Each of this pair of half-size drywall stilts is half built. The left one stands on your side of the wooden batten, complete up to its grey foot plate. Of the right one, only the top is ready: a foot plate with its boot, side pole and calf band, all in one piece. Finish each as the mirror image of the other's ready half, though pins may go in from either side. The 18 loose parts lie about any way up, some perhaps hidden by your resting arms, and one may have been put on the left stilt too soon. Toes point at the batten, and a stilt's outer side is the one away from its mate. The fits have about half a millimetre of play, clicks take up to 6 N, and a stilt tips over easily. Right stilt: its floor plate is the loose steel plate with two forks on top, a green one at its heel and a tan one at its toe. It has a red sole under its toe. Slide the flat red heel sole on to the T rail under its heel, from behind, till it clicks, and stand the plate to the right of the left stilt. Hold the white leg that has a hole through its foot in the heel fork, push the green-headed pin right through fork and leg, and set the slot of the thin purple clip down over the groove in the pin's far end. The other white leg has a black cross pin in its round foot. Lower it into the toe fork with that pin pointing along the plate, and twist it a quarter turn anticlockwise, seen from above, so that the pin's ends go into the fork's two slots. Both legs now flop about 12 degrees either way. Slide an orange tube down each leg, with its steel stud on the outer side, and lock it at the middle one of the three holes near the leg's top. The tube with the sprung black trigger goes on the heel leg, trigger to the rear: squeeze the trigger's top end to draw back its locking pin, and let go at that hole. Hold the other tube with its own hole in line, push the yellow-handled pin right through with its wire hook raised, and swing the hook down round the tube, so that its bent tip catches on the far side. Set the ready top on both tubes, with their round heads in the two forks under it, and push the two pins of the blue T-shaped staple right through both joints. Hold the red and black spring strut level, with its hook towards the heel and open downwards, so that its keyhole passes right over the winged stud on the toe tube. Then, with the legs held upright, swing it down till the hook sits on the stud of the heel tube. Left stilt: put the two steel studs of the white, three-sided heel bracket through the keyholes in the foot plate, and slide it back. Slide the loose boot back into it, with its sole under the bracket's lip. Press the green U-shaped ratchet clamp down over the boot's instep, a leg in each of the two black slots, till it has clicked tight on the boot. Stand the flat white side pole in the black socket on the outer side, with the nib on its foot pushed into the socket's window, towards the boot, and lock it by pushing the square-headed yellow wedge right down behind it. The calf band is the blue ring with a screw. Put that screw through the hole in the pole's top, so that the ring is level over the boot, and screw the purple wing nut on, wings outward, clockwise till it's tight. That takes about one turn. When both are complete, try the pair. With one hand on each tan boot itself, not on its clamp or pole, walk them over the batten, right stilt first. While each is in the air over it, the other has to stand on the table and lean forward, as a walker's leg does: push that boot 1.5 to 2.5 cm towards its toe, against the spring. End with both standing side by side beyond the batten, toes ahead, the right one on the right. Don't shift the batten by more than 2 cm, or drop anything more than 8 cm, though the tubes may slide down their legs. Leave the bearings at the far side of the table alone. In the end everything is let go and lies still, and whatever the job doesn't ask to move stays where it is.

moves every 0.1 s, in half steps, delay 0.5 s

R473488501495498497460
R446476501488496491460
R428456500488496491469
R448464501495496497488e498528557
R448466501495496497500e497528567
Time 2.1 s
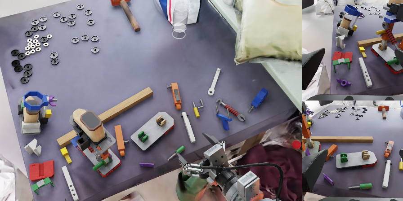C557 R525708350445526579582498557099e616685216 L432710306474527593596499527098e476689150

R442474500488496491500
R422456499489494493500
R447468499496494493500
R450478495495492488500e550448717
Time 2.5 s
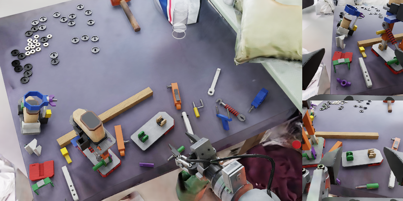C557 R516705350446536576581498559061e614691225 L432710306474527593596499527098e476689150

R437472496490492489500
R430462501491492487500
R450472502494494492500e465460631
R453472505496496493500
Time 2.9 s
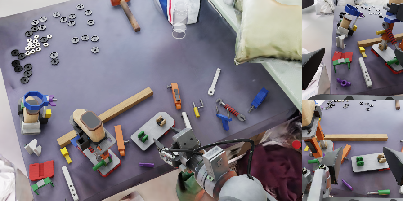C557 R506699351447544572580500560060e618693251 L432710306474527593596499527098e476689150

R442476500490496489500
R427464502490494489500e413452622
R453474507496496493500e445454585
R455476507494498492500
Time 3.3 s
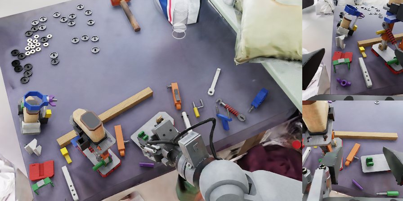C557 R494694350447553566578499563060e618684290 L432710306474527593596499527098e476689150

R444480502488496491500
R433468506489496493500e414454569
R456480510494498492500e444448556
R463496507494498492500
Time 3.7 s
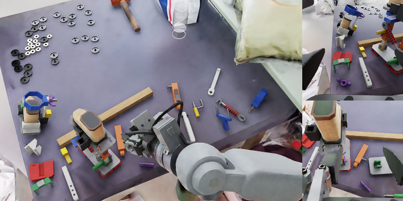C557 R484689350449561561576499565060e605677311 L432710306474527593596499527098e476689150

R466508504494498492500
R467508502493498494500e470460529
R475508502495498497500e483448533
R482504508499500496500
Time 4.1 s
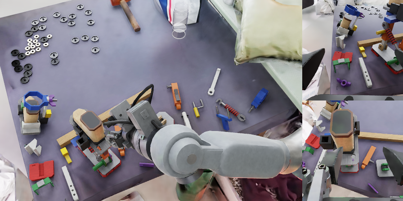C557 R473685350451569554574500567060e592670322 L432710306474527593596499527098e476689150

R487508503497500495500
R484506500e488460522
R485506502497500497500e494448525
R488506505
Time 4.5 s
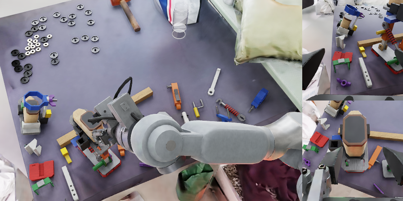C557 R467686350453573550573500568060e584665328 L432710306474527593596499527098e476689150

R489506503499498498500
R492504498e495472511
Re499472512
R503500505
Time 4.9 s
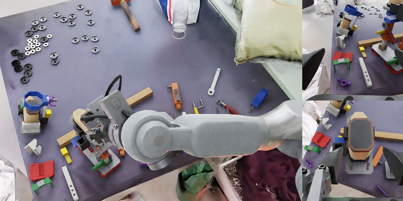C557 R463686350454575548573501568060e582657332 L432710306474527593596499527098e476689150

hold
hold
hold
hold
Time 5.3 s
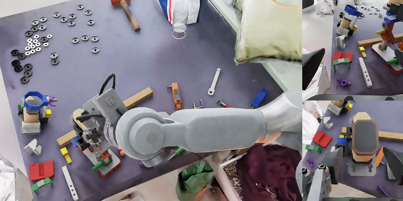C557 R461687350455576547572501569060e581652334 L432710306474527593596499527098e476689150

R494514509
R487524517
R491522512e495468511
R492520508499502498500e496456516
R494514515
R493518513
R492512506e498466510
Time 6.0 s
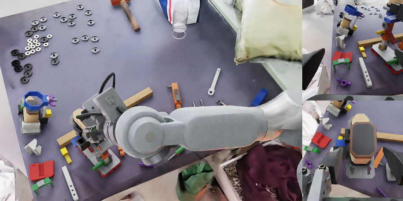C557 R460687352455576547572500569060e581651335 L432710306474527593596499527098e476689150

R495512505e499456512
R498510510
R496514509
R494512507e495478505
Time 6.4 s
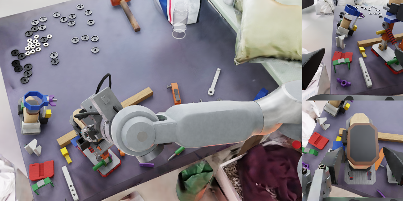C557 R458692355456576547573500568060e580645337 L432710306474527593596499527098e476689150

R495510505e496470507
R499504504500498498469
R500502502500500500469
R498500500500500500478
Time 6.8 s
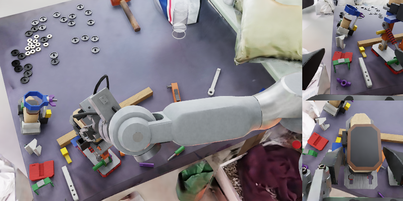C557 R457694356456576547573500568060e579640338 L432710306474527593596499527098e476689150

R498500500500500500487
R500502500500500500487
R500500498500500500487
hold
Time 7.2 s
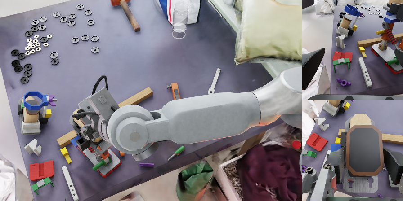C557 R456696357456577547573500569047e579637339 L432710306474527593596499527098e476689150

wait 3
R498496501 L488516524495492497460
R494492507 L474530545491484494460
R492488508 L471534557491484494460e483554576
R488488514e490472506 L472538555489484493460e471548575
R486492515e488468507 L471538557487482493471
R487496517 L473538557489482493484
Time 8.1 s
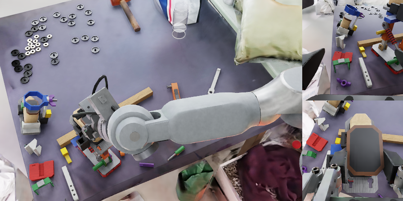C557 R456696357456577547573500568042e579637339 L431711307473528592596498528093e475690152

R486500515 L473538559489484493500e474536586
R484500514 L471542557487482493500e462528585
R486498515 L469538556489484495500
R488502514e489480503 L475540558489484493500
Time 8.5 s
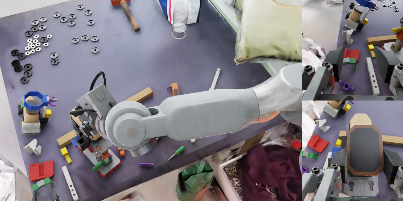C557 R455694358456577546573501569042e577634340 L425718317463536586591497540039e473699166

R489506512e489480503 L472544555487482493500
R491510512 L473540557487482493500e474510593
R494506507500500500514 L472542555487482493500e461504589
R497500503500500500512 L467540556487484495500
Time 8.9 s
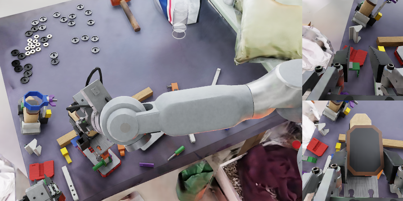C557 R452694361456577547573500568042e575632340 L419725328454544577585496552029e470707184

R498500500500500500510 L474544555487484493500
R504490493e503478503 L472542553487484493500
R509482488e508472502 L472540545489484493500e468486577
R511476490 L479534536491486496500e458484561
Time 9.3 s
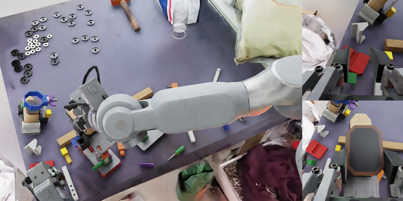C557 R450695363456577547573500568043e573630340 L413732339448553567577496564029e470710204

R510484492 L479526528492492500500
R508486494 L488522524495494497500
R506484491 L495512511497496497500
R506480491 L499504504e460492502
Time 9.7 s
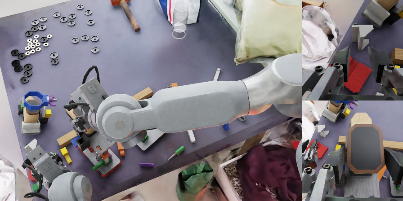C557 R451694362456577547573501568053e573628341 L407739350443560556569497572029e468709222

R506482493 Le450492495
R505484495e506480501 L494498500
R506484493e506478501
R506486493 Le466492497
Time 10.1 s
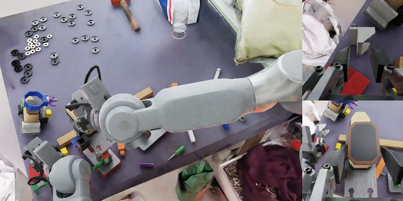C557 R453692360456577547573500568053e575626341 L404743356441563550564500577029e463706231

R508490494 Le455490497
R505494497 L494496499
R500496500
hold
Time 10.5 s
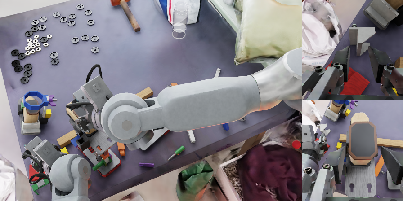C557 R454689359456577547573500568053e576623341 L404744356441564549564500577029e457705231

hold
hold
hold
L494516507
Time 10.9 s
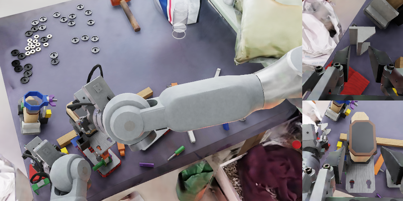C557 R455687358456577547573500568053e577622341 L404744356441564549564500577029e452704231

L489532510
L490530506e467488508
L488524505e458482510
L483516510
L487518509
L493514504e473486510
L492510506e468484511
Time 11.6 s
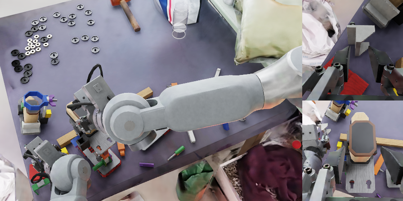C557 R455687358456577547573500568053e577622341 L403747357441564550564499577029e451704231

L486506507
L490512506
L490514506
L492510506e479486511
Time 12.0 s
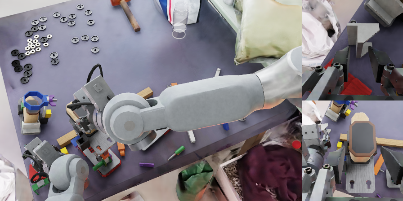C557 R455687358456577547573500568053e577622341 L401751359441564549564499577029e446701233

L497504503498500500472e481488510
L496498501498500501472
L498500500498500501482
L498502500500500500494
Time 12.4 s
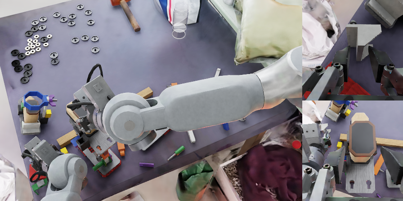C557 R455687358456577547573500568053e577622341 L399753360441564549564499577029e442699234

L500502500500500500494
L502502500500500500494
hold
hold
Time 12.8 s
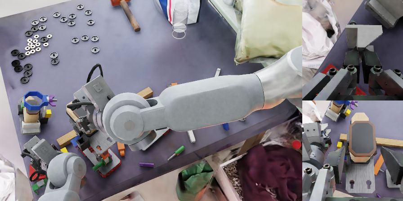C557 R455687358456577547573500568053e577622341 L399753361441564549564500577007e439698235

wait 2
L502472499500502502494
L502442499501502504494
L511430499510508517494
L520438495513514528494
L531460485512518532494e472500449
L530458489514518533494e472496456
L526456488514518534494
Re500486500 L530460489512518532494
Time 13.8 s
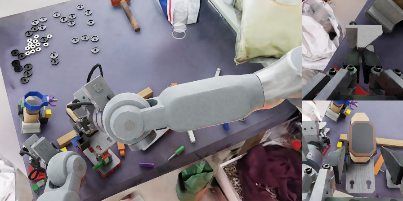C557 R455687358456577547573500568053e577622341 L399746360439561550565502576007e438698233

Re500484500 L528462488512518532494
L526460488512516532494
R500504498 L526462486512516532494
L526462486512516532494
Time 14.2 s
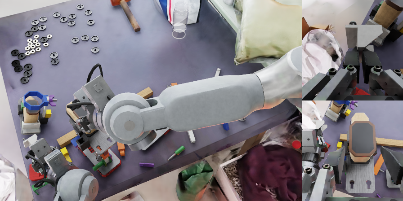C557 R455687358456577547573500568053e577621341 L403736358433540562571511569007e433698225

L522464485512516532494
L524464487512516534494
L522464485512516534494
L520466485512516534494
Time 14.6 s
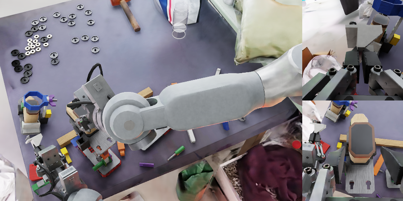C557 R455686358456576547573500568053e577620341 L408727356434517573575523562007e429697218

L518464484512516534494e486492482
L518466486512516534494e487492484
L518466486511514532494
L518466486511514532494
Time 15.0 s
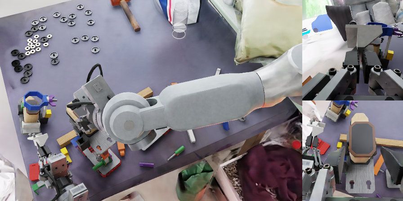C557 R455687358456577547573500568053e577620341 L413718353442494581575535556007e426694214

L519460488514516533494
Re500488500 L516462486514514534494
Re500488500 L516466486512514534494
L518464488512514534494
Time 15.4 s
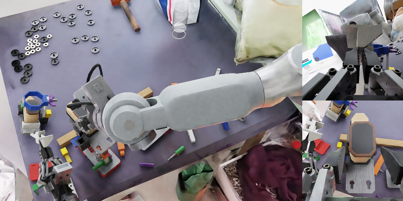C557 R455687358456577547573500568053e577620341 L419710350457473586571548551007e422692211

L518462488512514534494
L516462487512514534494e487488495
L516462487512514534494e489488495
L514464487512514534494
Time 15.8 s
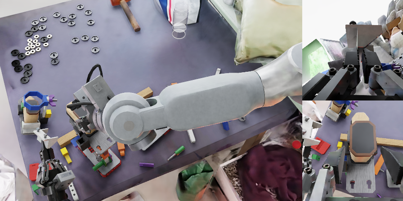C557 R455687358456577547573500568053e577619341 L424702347475456586564559549007e418689210

L516466487512514534494
L517468490512514536494
L521476491510514535494
L518478492510512535494e490488499
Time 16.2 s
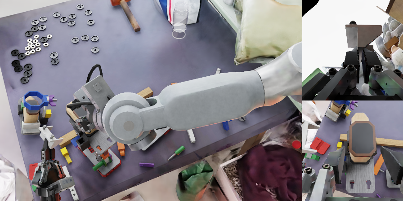C557 R455687358456577547573500568053e577618341 L430693344498444583553570548007e414685210

L520482495509510537494e490490498
L516484496507508537494
L517486496505510536494
L519488497507510537494
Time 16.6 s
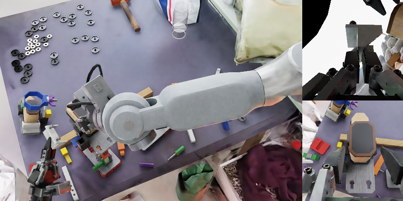C557 R455687358456577547573500568053e577618341 L435687342522440577540577549007e411681211

R520478509 L519494499504508532494
R539458518 L515496500503504528494
R547444526 L515496500504504526494e493490496
R528462513 L513496499502504515494e499498496
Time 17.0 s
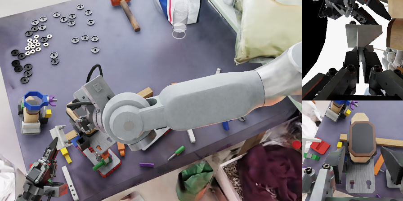C557 R455687358456577547573500568053e577618341 L440684340544444571523583551007e408678212

R509482504 L512496501503504519494
R499498496 L525504498502506533494
Re498482500 L522498502505506538494
Re499480498 L527498501505508538494
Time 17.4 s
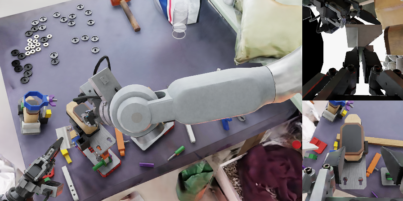C557 R460682360457577547573500568053e581616340 L445683340560455566507585552007e404672213

L531504502503506538494
L527500501503506538494
L529500499503508538494
L531500500505508538494
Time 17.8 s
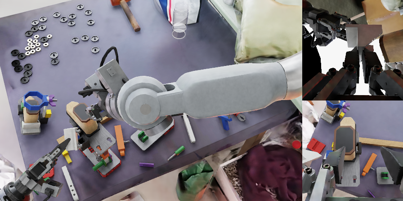C557 R462679361456577547573500568053e585614340 L449684339570466563492584553007e402669213

L531500500505508538494
L531500500503508538494
Re499484498 L529500499503508538494
Re499482498 L532500498505508538494
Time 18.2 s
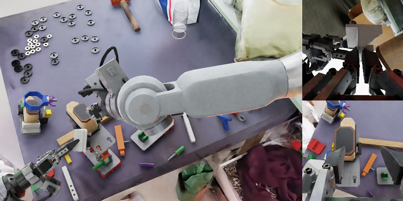C557 R462679362456577547573500568053e585612340 L454687340580487559472578555007e398663213

L532500498505508538494
L533500498503508538494
L532500498503508538494
L532500496505508538494
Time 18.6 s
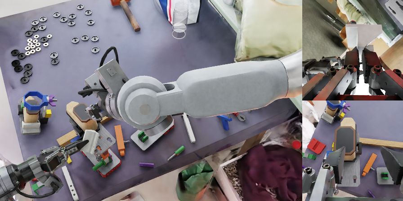C557 R462679361456577547573500568053e585611340 L460689340583510555454567558007e395657213

L532500498505508538494
L533500498503508538494
L533500500503510538494
L533500500503510538494
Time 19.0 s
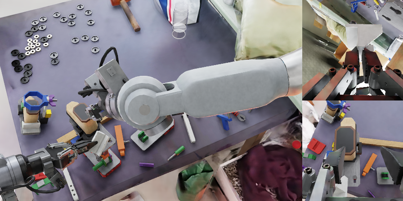C557 R462679361456577547573500568053e585609340 L466691340580533551440551562007e393651215

R524488487503500503530e526488494 L526502504504508534494
R548476473507500506530e557490488 L522502503505508530494e496454538
R553474470507498506521 L514504503502506523494e496448534
R542492455509498506506 L503504511502506523494
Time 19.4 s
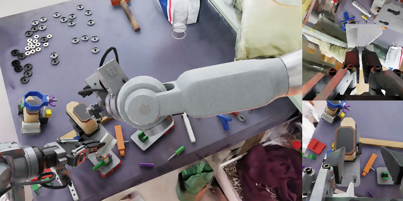C557 R462679361456577547573500568053e585609339 L470693340570554548431531566007e392646218

R537500445510500509500 L494510517502504525494
R539514427508498508500 L490508522502504525494
R526514453505498505500 L492504515502502515494e501450527
R513534464507498506500e508536500 L473506524e499446518
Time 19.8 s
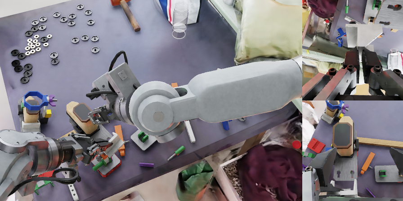C557 R468676358454574549573500568080e591608338 L475694341557568546429513569007e392641226

R507548473510500509500 L446512536
R511570457508498508500 L432516547
R507548471505500505500 L454508534
R499558481501500502500 L479502517e503468513
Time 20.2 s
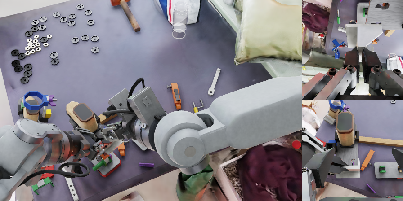C557 R475675349450568554573500568082e598611337 L474696344547576545430501572007e393635233

R482560499507500506500 L499498506e501462511
R485578500505500503500 L497496503
R492556500e484546500 L498498501
R493544502504502501500e488542499
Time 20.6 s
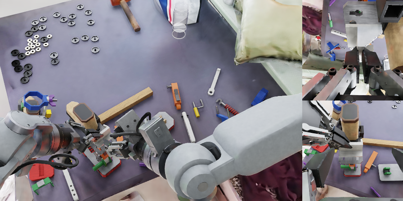C557 R476683343445560558573500569082e598619337 L465699350546577545431500572007e393628236

R488536505505502503500 Le502476507
R491538502503500503500 Le504470509
R495532503 L499496504
R497528503 L500496502
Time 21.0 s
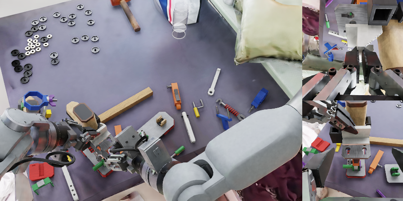C557 R473694342442555560572500569082e593626338 L464699351546577545430500572007e393624237

R497520503501502502500
R497518503 Le504478507
R498520501 Le504474507
R497518503502500500500 L500498502
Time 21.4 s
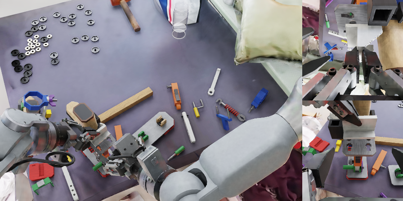C557 R471701342441552562572500569082e590633338 L464699351546577545430500572007e393620237

R497516503
R500514502
R500506502 L501496502e504486507
L501496502e504486507
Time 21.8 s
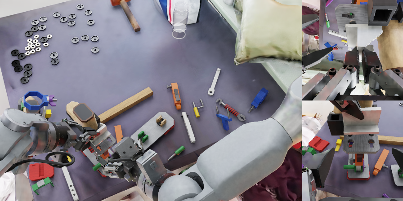C557 R470704342441551562573501569082e589635338 L464699351546577545430500572007e394618238

hold
hold
hold
hold
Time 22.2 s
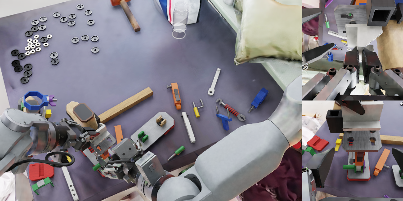C557 R469707343440550563573500569082e588637338 L464699351546577545430500572007e394617238

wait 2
R492506508502500500500
R486512513
R488516515
R493510513
R493508511
R492508508
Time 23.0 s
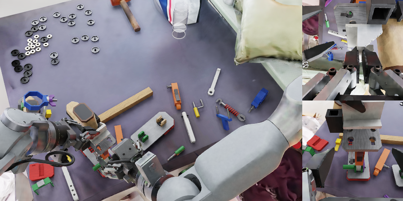C557 R469707343440550563573500569082e588637338 L464699351546576545430500572007e394615239

R491508510
R491506512
R491506512
R494502507501500502470
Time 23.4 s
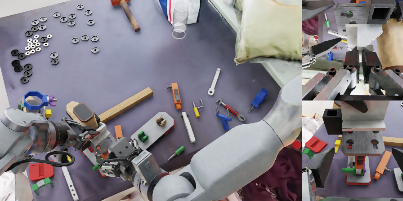C557 R467709345440549563572500569082e586638338 L464699351546576545430500572007e394615239

R497500503501500502470
R500500500500500500478
R502502500499500498487
R502502500499500498487
